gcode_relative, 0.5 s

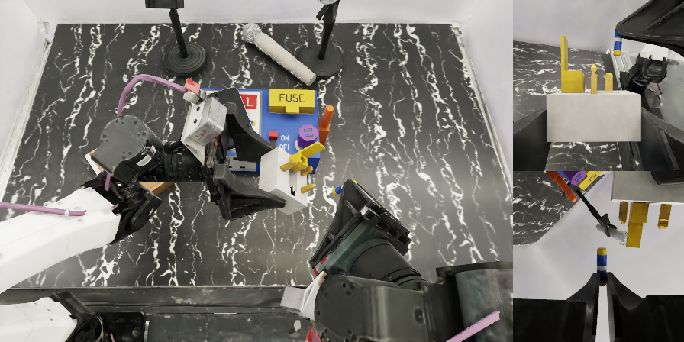R 160 -120 298, 76 26 -59, 23 74 63, 8. L 201 -29 260, -6 -99 11, -98 8 20, 72. Camera -2 1 717, 42 0 -91, 0 -100 0

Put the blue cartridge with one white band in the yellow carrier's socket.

T1 G91 G1 X0.8 Y0.5 Z0.1 A0.3 B-0.3 C0.1 S0.0
T2 G91 G1 X-6.6 Y-13.5 Z-1.6 A-0.2 B-1.1 C-2.5 S31.0
